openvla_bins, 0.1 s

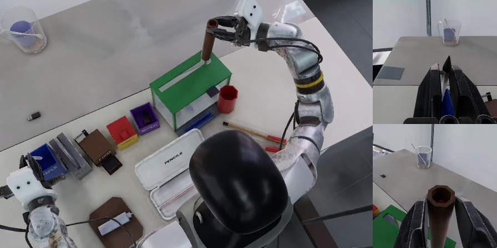R 62 -223 824, -88 -26 39, 39 -87 30, 24. L -343 73 777, -46 -76 47, 89 -42 18, 7. Camera 968, 0 -38 -92

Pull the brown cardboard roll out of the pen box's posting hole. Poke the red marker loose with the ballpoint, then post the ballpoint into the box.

126 129 128 128 127 127 0 130 127 128 128 128 130 0
